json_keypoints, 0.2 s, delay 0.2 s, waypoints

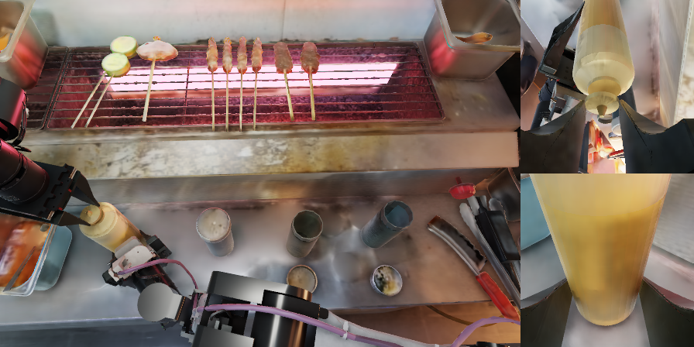R 243 277 45, 76 65 1, 65 -76 -1, 62. L 249 287 221, 3 -1 -100, 97 -24 3, 31. Camera 59 9 708, 46 -2 -89, -2 -100 1
{"right": {"points": [151.4, 199.7, 44.2, 216.4, 308.6, 45.3, 269.6, 245.9, 44.7]}, "left": {"points": [245.2, 288.4, 340.9, 273.6, 281.3, 221.7, 223.8, 293.7, 220.2]}}

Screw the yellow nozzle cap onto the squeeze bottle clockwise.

{"right": {"points": [152.1, 196.1, 38.9, 222.9, 298.1, 39.4, 264.2, 249.6, 38.8]}, "left": {"points": [247.5, 289.3, 341.3, 269.6, 283.9, 221.9, 231.8, 293.2, 220.8]}}
